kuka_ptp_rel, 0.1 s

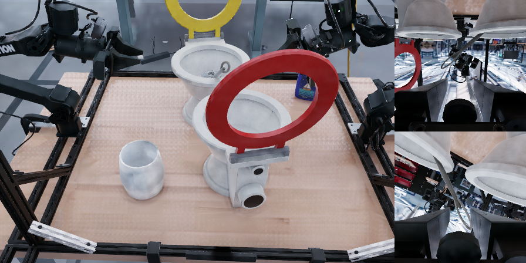R joints -10 52 42 -12 -16 -31, 13 -135 282, -11 93 -35, -88 -26 -39, 27. L joints 0 21 31 -19 0 0, -2 219 301, 0 -99 -16, 100 0 -1, 40. Camera -760 40 741, 74 3 -67, 3 -100 0

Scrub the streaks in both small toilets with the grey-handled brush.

R: PTP_REL {A1 2.52, A2 -6.87, A3 -2.39, A4 -1.97, A5 4.14, A6 7.67}
R: GRIP(28.3)
L: GRIP(39.8)
